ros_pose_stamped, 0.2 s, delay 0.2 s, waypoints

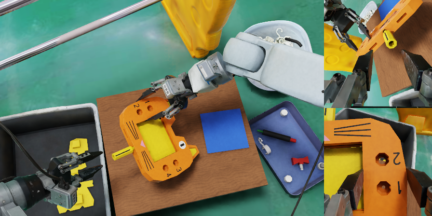R 454 36 284, -8 85 -53, 95 22 21, 55. L 331 165 345, 31 -82 -48, -62 21 -75, 37. Camera 114 61 1193, 35 -8 -94, -21 -98 0
right_pose: {position: {x: 0.4543, y: 0.0359, z: 0.2836}, orientation: {x: -0.503, y: -0.715, z: -0.368, w: 0.317}}
right_gripper: {position: 0.0548}
left_pose: {position: {x: 0.3306, y: 0.1652, z: 0.3448}, orientation: {x: 0.373, y: -0.776, z: 0.507, w: 0.045}}
left_gripper: {position: 0.0372}

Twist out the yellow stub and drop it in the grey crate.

right_pose: {position: {x: 0.4538, y: 0.0355, z: 0.2831}, orientation: {x: -0.503, y: -0.714, z: -0.369, w: 0.317}}
right_gripper: {position: 0.0402}
left_pose: {position: {x: 0.3310, y: 0.1457, z: 0.3315}, orientation: {x: 0.372, y: -0.776, z: 0.508, w: 0.046}}
left_gripper: {position: 0.0359}
